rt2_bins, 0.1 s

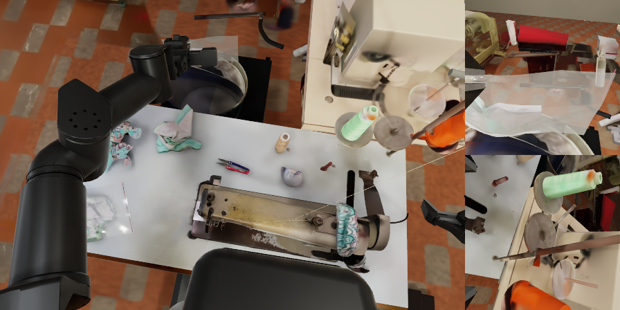R 353 -433 264, 74 32 -60, 38 -92 -2, 107. L 738 297 182, 82 4 -57, -56 -15 -81, 9. Camera 158 43 944, 29 5 -95, 17 -99 0

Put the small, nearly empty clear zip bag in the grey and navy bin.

0 128 128 128 128 128 128 0 128 128 128 128 128 128 255
